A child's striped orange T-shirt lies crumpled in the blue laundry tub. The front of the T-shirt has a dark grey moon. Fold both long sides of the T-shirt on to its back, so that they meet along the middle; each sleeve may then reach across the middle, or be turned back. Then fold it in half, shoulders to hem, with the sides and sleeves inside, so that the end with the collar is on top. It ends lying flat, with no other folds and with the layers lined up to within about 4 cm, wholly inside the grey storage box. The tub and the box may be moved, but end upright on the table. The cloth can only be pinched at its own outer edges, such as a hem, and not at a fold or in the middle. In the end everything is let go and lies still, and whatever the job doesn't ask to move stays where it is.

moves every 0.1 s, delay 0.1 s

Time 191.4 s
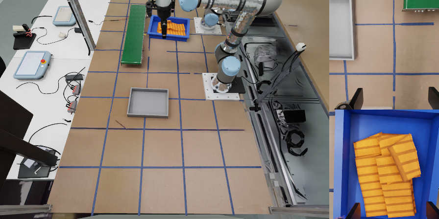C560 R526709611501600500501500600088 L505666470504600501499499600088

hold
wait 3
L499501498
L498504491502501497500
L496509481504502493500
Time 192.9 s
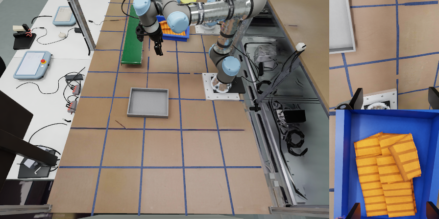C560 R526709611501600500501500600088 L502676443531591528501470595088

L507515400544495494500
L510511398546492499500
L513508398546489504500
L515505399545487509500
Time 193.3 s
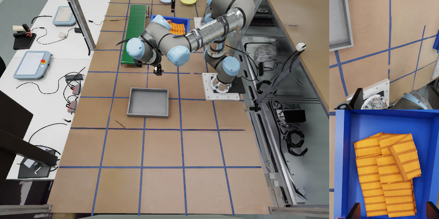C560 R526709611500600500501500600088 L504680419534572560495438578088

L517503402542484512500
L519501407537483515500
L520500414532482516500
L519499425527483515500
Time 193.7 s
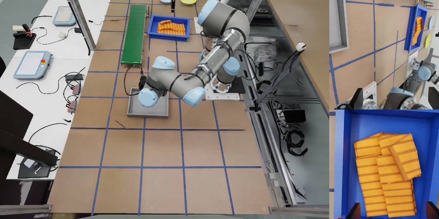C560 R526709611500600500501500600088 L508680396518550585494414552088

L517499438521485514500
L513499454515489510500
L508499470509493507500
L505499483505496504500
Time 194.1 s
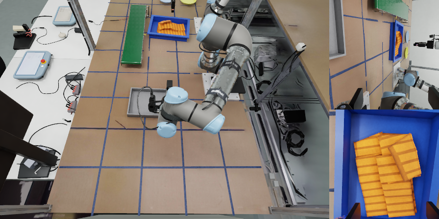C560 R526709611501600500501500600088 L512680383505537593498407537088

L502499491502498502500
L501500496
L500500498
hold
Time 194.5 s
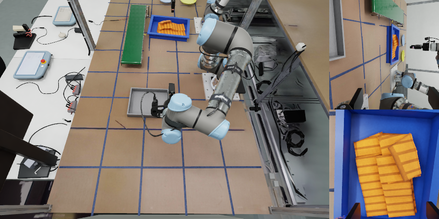C560 R526709611501600500501500600088 L513680380501534594500406534088

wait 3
R499501500
R497502499500503500500
R493505498500507500500
R489508497500512500500
R484512495500517500500
R480515493500522500500
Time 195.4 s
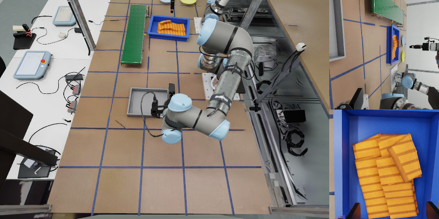C560 R524710610501600500508500600088 L513680379501534594500406534088

R476518492500526500500
R472521490500530500500
R470525488500533500500
R468528486501536500500
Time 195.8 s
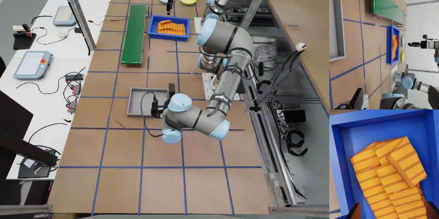C560 R518715608501600500530500595088 L513680379501534594500406534088

R468530484501538500500
R468533482501539500500
R469534481500540500500
R470535480500539500500
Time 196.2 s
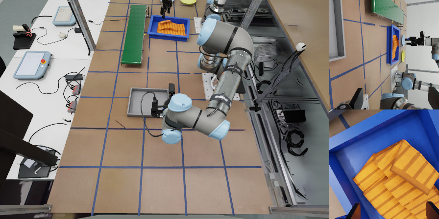C560 R511722604501600500559499581088 L513680379501534594500406534088

R471536480500539501500
R473536480500537501500
R476535480500535501500
R479533481500532501500
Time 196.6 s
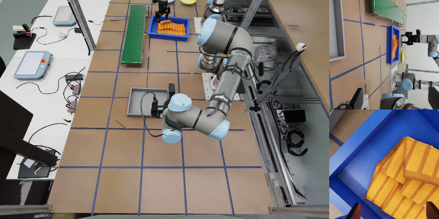C560 R504731600501600500581499558088 L513680379501534594500406534088

R482529483500529500500
R485525485500525500500
R488521487500520500500
R491515491500514500500
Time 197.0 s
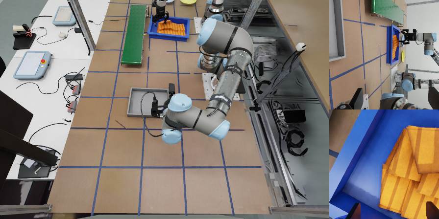C560 R500738596501600500593500537088 L513680379501534594500406534088

R494510494500509500500
R496506496500505500500
R498503498
R499501499
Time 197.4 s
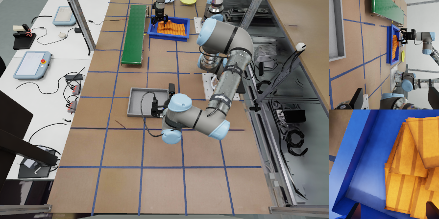C560 R499740594501600500595499531088 L513680379501534594500406534088

hold
hold
hold
R499501500500500500460
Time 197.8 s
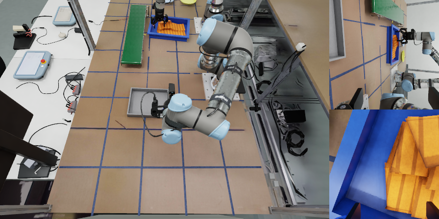C560 R499740594501600500595500530088 L513680379501534594500406534088

R499502500500500500460
R499506500500500500460
R500509500
R500511499500500500460
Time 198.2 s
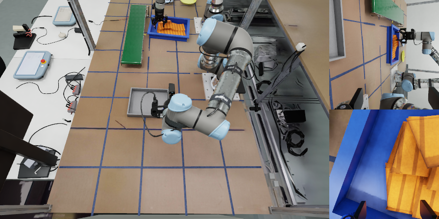C560 R498741594500600500595500530059 L513680379501534594500406534088

R501513499500500500471
R501513499500500500482
R501513500500500500482
R501512500500500500492
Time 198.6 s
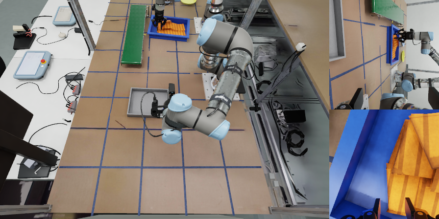C560 R498743594500600500595500530034 L513680379501534594500406534088

R501511500
R501510500
R501509500
R501508500
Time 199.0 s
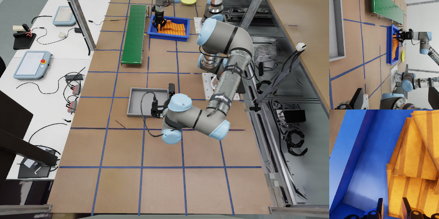C560 R498746594500600500595500530029 L513680379501534594500406534088

R501507500
R501507500
R501506500
R501506500
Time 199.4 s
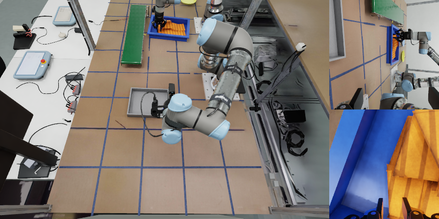C560 R498748594500600500595500530029 L513680379501534594500406534088

R501505500
R501505500
R501505500
R501505500
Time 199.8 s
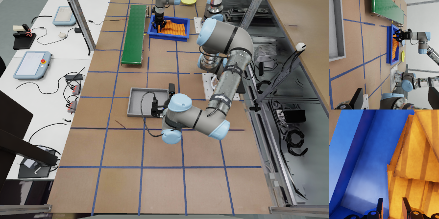C560 R498749594500600500595500530029 L513680379501534594500406534088

R501505500
R501505500
R501505500
R501505500
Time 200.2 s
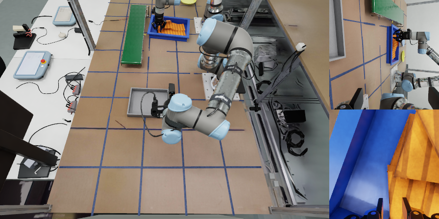C560 R498750594500600500595500530029 L513680379501534594500406534088

R502504500
R502503500
R502502500
R502502500
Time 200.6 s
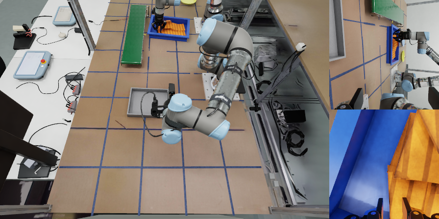C560 R498751594500600500595500530029 L513680379501534594500406534088

hold
hold
hold
R500501500
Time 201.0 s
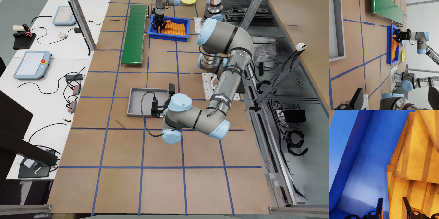C560 R498751594500600500595500530029 L513680379501534594500406534088

R500502501
R500502501
R500503501
R501503501
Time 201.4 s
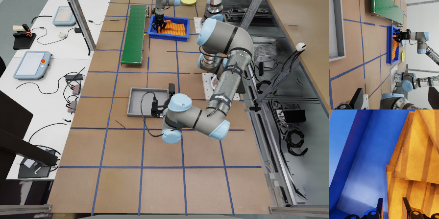C560 R498752594500600500595500530029 L513680379501534594500406534088

R501504501
R501503501
R500503501
R500503501
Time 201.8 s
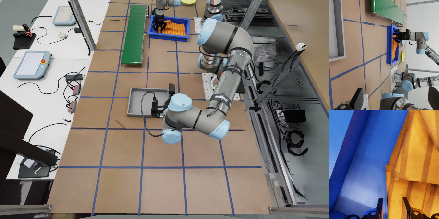C560 R499752594500600500595500530029 L513680379501534594500406534088

R499503501
R499504501
R499504501
R500500500
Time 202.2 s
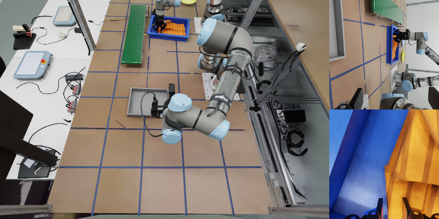C560 R498753594500600500595500530030 L513680379501534594500406534088

R500500500
R500499500
hold
R500499500500500500471
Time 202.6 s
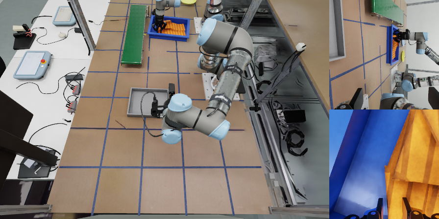C560 R498753594500600500595500530030 L513680379501534594500406534088

R500499500500500500471
R500499500500500500471
hold
R502497500500500500480
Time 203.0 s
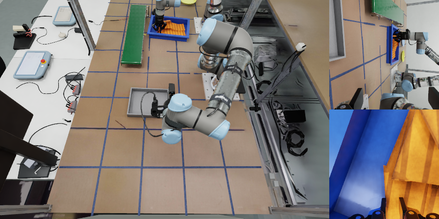C560 R498753594500600500595500530012 L513680379501534594500406534088

R502497500500500500489
R502497500500500500489
R501497500500500500489
R500497500
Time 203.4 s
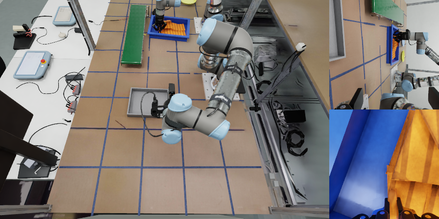C560 R499753594500600500595500530012 L513680379501534594500406534088

R500497500
R499498500
hold
hold
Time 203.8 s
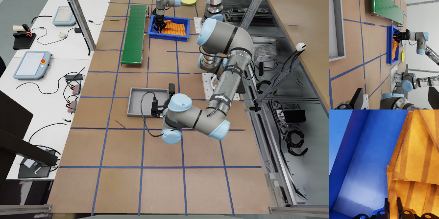C560 R499752594500600500595500530012 L513680379501534594500406534088

hold
hold
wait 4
R504476501
R508452502
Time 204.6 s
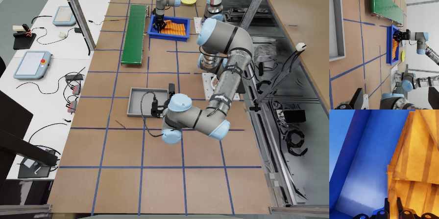C560 R499752594500600500595500530012 L513680379501534594500406534088

R511429503
R514414503
R511430503
R512427503499499500490
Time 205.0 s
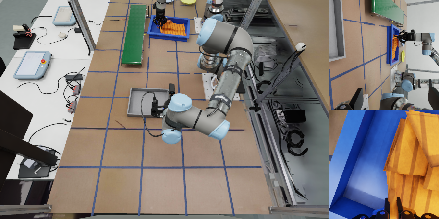C560 R501735594500600500595500530012 L513680379501534594500406534088

R513423503498499499490
R514415503496497498490
R515408503495495498490
R512427503495496498490
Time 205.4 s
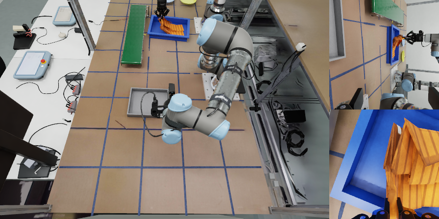C560 R504717595501600498595499532012 L513680379501534594500406534088

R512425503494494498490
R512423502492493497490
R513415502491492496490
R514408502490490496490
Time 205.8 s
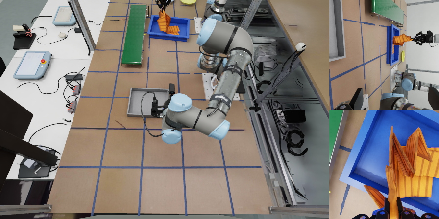C560 R506698596504600493593499537012 L513680379501534594500406534088

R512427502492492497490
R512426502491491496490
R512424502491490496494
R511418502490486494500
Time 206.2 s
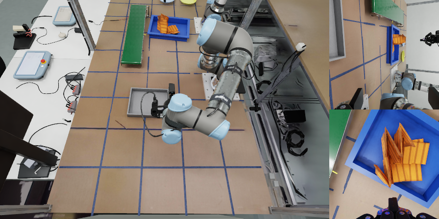C560 R509679596508599486590499544000 L513680379501534594500406534088

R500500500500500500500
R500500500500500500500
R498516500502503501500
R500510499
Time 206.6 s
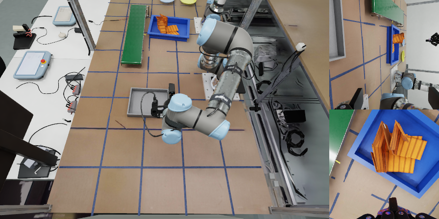C560 R510673596510598484588499547001 L513680379501534594500406534088

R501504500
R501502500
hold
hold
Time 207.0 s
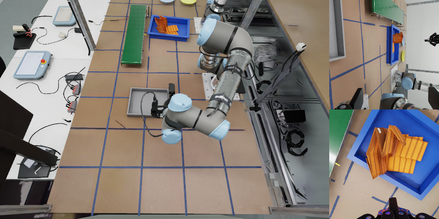C560 R510674596509598484589499546001 L513680379501534594500406534088

hold
hold
hold
hold
